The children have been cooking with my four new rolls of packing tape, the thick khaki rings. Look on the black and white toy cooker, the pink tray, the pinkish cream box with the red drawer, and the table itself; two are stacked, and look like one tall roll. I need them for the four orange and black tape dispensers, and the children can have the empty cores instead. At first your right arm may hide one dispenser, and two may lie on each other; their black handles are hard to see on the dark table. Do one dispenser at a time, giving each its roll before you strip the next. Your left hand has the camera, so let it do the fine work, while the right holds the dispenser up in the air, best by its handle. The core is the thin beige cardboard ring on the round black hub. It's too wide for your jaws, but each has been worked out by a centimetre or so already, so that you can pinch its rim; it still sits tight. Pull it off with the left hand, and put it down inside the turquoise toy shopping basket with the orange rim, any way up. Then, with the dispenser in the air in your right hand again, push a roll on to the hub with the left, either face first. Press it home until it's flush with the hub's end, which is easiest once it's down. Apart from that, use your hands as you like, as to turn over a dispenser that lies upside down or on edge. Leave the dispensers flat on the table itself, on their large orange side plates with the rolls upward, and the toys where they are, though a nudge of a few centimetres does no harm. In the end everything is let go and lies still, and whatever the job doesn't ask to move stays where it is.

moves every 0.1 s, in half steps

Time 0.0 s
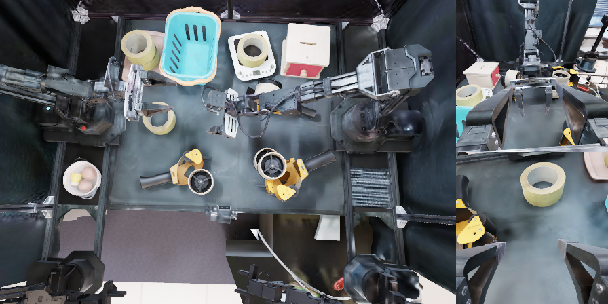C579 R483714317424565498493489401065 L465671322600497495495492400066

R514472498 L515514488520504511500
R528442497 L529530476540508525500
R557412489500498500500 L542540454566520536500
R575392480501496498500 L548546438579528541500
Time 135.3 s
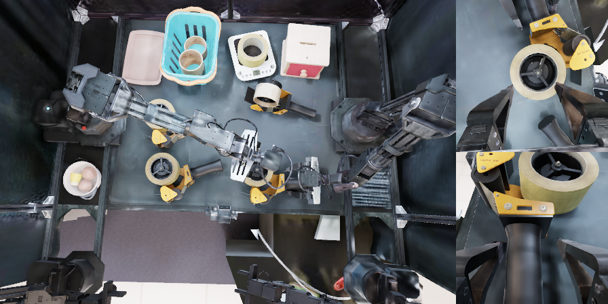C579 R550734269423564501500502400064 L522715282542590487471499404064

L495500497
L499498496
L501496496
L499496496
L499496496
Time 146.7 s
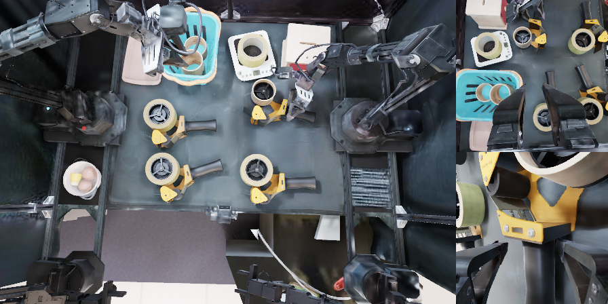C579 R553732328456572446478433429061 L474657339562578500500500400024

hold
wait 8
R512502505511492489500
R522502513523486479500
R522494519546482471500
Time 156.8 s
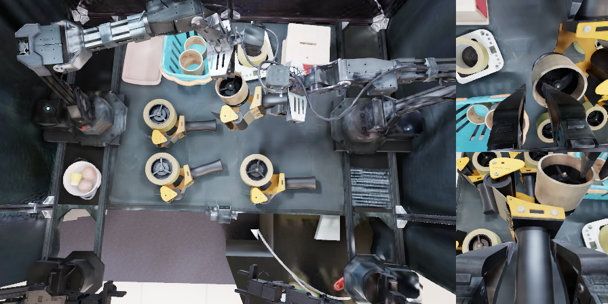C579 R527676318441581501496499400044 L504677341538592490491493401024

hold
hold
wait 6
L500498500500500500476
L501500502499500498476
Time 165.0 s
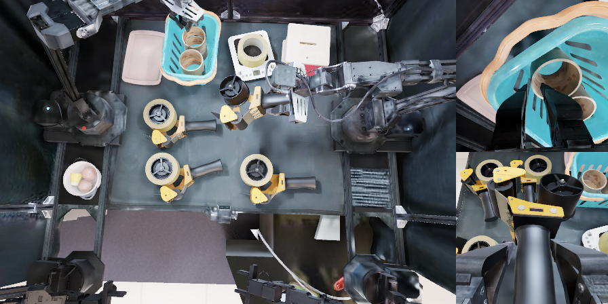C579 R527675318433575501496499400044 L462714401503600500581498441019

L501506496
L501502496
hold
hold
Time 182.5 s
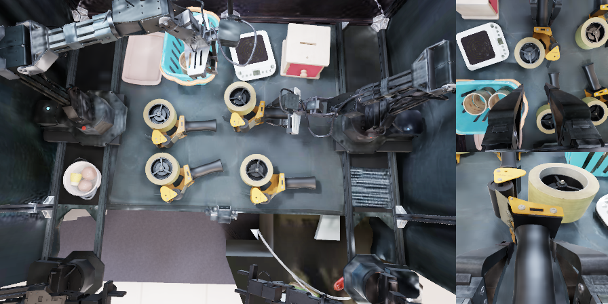C579 R534727327419558509491504400044 L493670342542591498497499400033

R522548496498500494490 L559600495498488523517
R524546496498500494490 L572628491497488528513
R522534496498500494490 L573648481500490531519
R526530497497500490490 L569654478500490531512
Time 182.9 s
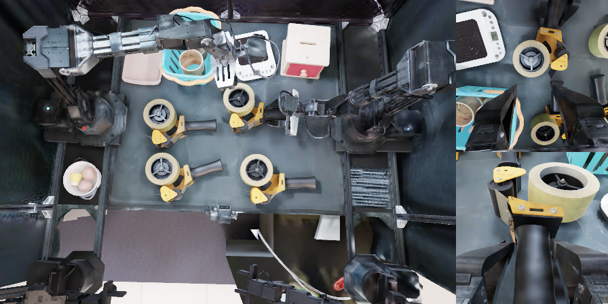C579 R534730327418556509492504400044 L505691341528596500507498400055

R528526497497500490490 L550642478502492524512
R528526497497500490490 L536630480503494518507
R528526497497502490522 L519598487503498510500
R528526495499500488522 L509572487502502506500
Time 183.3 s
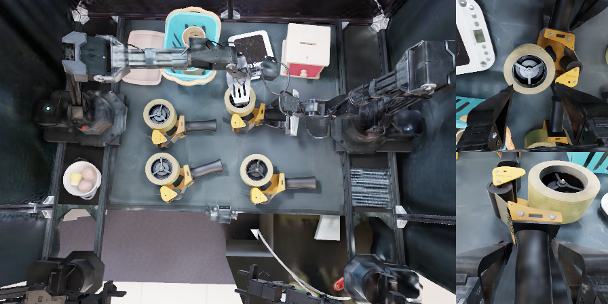C579 R534731327418557509492504400055 L511710340520598501512499401064

R526522495497500490516 L498544492
R517516495498500494500 L492530492
R510510497 L491520490
R504504499 L491518490
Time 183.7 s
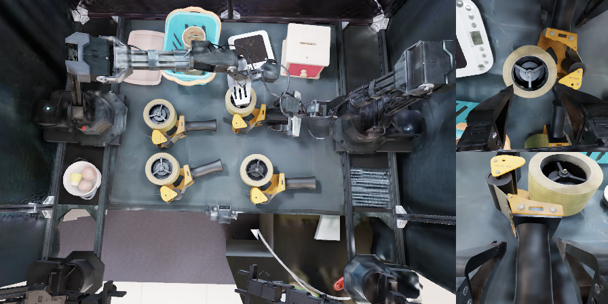C579 R537733327420559509492504400064 L511712340520598501512499401064

L492518492
L491518490
L493512489
L495506495
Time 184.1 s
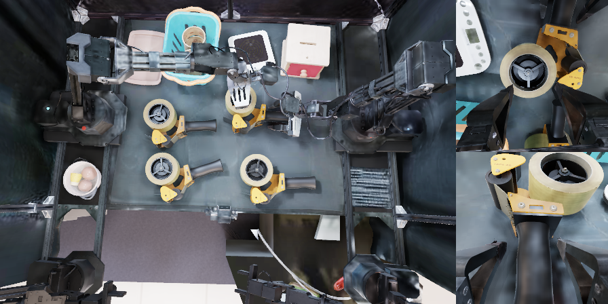C579 R537733327420559509492504400064 L511714339518598502511500401064

hold
hold
hold
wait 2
L519512507
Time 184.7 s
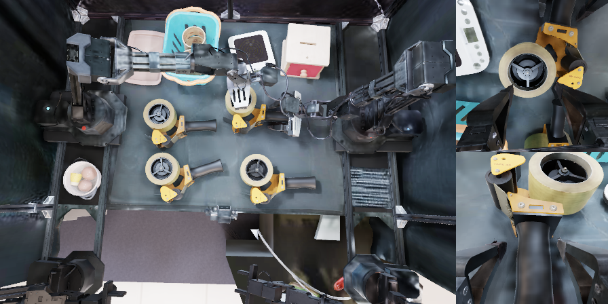C579 R537733327420559509492504400064 L510715339517598501511500401064

L540526516500498500500
L555530521
L561526525499496498500
L542522524
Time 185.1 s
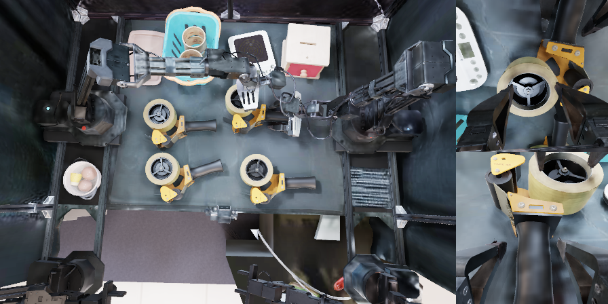C579 R537733327420559509492504400064 L518722340516599501511500401064

L525522522
L514520515
L512522513
L507522513
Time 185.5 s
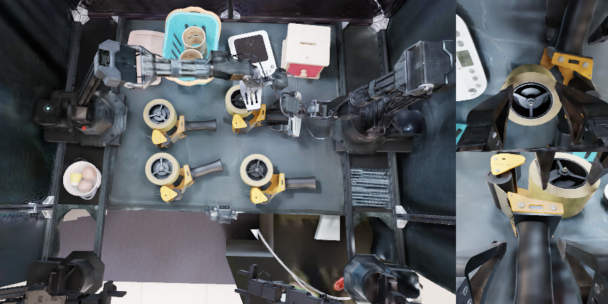C579 R537733327420559509492504400064 L520726341517599502512500401064

L501524512
L498520509
L496520507
L496520507
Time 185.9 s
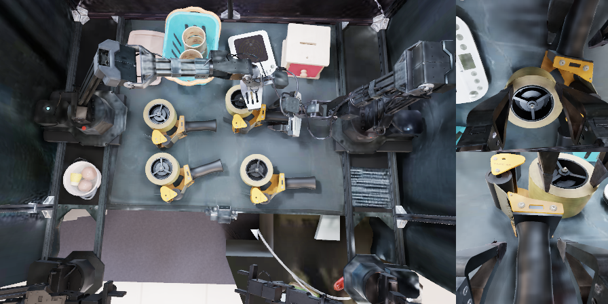C579 R537733327420559509492504400064 L521726341519598502512499401064

L494520508
L494520508
L494520508
L494520508
L494520508
L496522507
L494522508
L494520508
L496522507
L496520507
L494520508
L493520506
L494524508
L494520508
L495520505
L495520505
L496520507
L493520506
R503490528511508495500 L494482508
R507482558523516492500 L496440507
R511470574526524489500 L491388506
R517464578523528486500 L494346508
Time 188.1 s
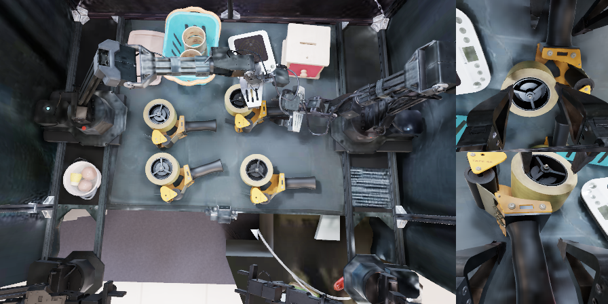C579 R540731335426563523486519403065 L519719341513599501512499401064

R517458556509524487500 L494348508502498493500
R515458533497520488500 L494368508502498491500
R504450501484508496500 L498414507502498491500
R496446476476500502500 L500444508500500492500
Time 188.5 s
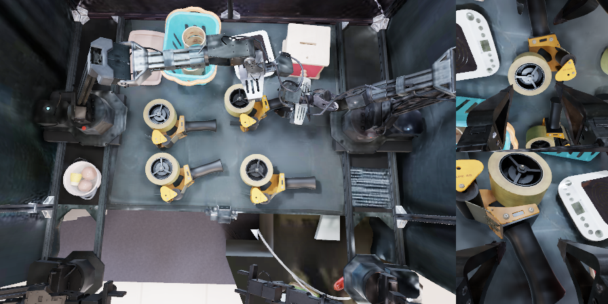C579 R543724339433568528481521404066 L518704341513599501512500401064

R478428454473488515500 L504460507502500491500
R466416443473482524500 L504464507500500492500
R467424453479484524500 L504462509502500491500
R470436465487486520500 L504464509502498491500
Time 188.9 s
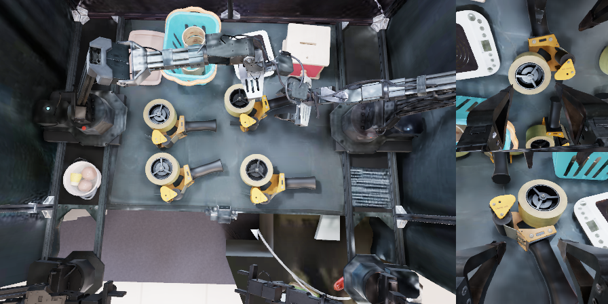C579 R540712330424563512489506401066 L518702341515599501512500401064

R479460485495492512500 L504472509500498494500
R486478495498496507500 L502484506
R490488503 L501494504
R491490504 L501496502
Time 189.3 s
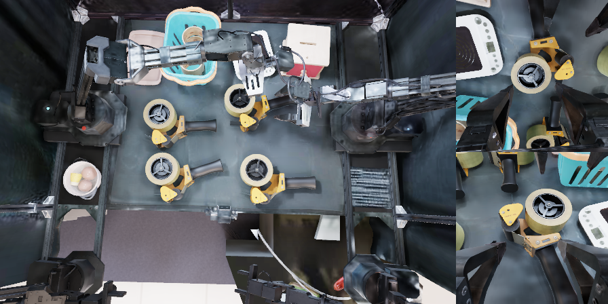C579 R539710329421561509492504400066 L518699342517599502513500401064

R491490504
R490492503
R492492502
R496496501
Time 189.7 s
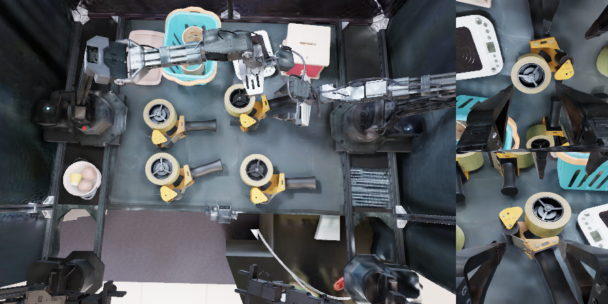C579 R538708329421560509492504400066 L518699342517599502513500401064

hold
hold
hold
hold
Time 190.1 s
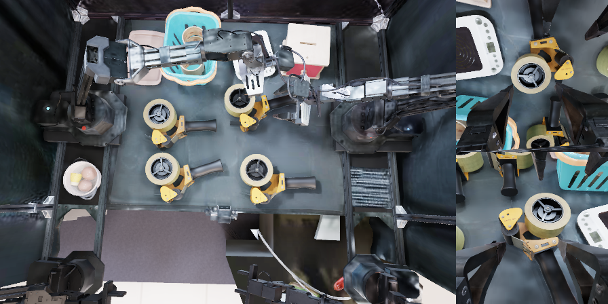C579 R537708329421560509491504400066 L518699342517599502513500401064

hold
hold
hold
hold
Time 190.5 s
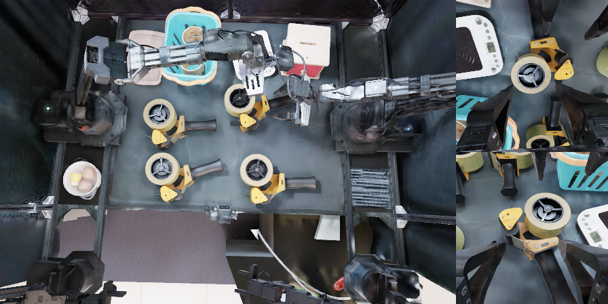C579 R537708329421560509491504400066 L518699342517599502513500401064

hold
hold
hold
hold
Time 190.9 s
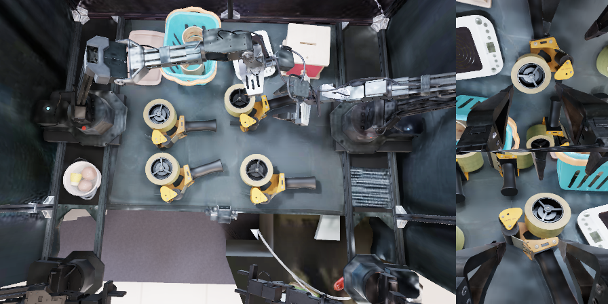C579 R537708329421560509492504400066 L518699342517599502513500401064

hold
hold
hold
hold
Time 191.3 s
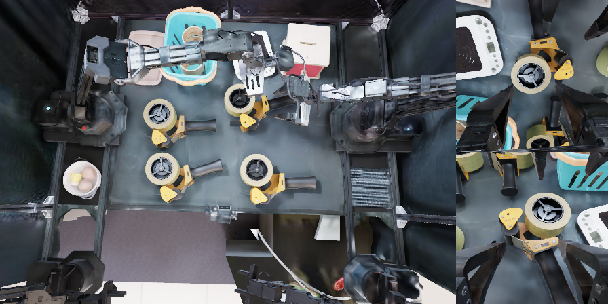C579 R537708329421560509492504400066 L518699342517599502513500401064

done
